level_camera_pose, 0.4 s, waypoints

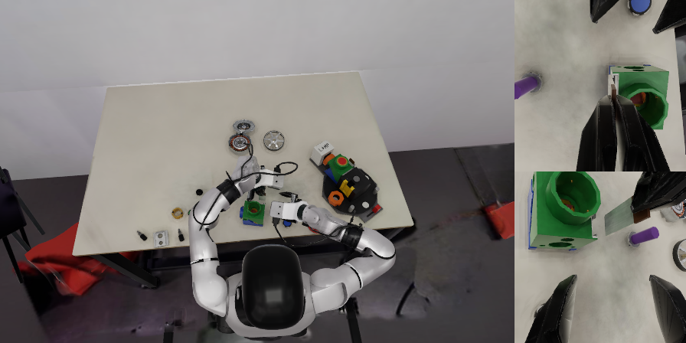R 78 935 411, -60 60 53, 18 -55 82, 60. L 18 912 437, 25 97 -3, -14 0 -99, 2. Camera 1049, 0 87 50, 100 0 0
R520734353440560553518445582060 L505728359525597497486500401002

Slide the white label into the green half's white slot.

R519734353440560554518444581060 L504729358525597497487500401000
